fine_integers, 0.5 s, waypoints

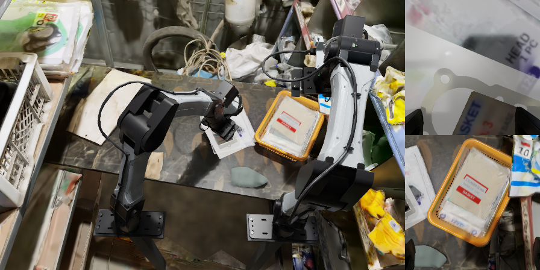R 281 -280 311, 47 -2 -88, -1 -100 2, 98. L 343 -52 26, 26 -23 -94, -65 -76 1, 75. Camera -255 -11 883, 56 3 -83, 4 -100 -1
28089,-28008,31131,30318,-117,7484,9820,34341,-5197,2574,27898,-10279,4903,7480

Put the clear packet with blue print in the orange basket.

28106,-28012,31157,30311,-124,7507,9820,33972,-4695,2058,27988,-10538,4779,7480
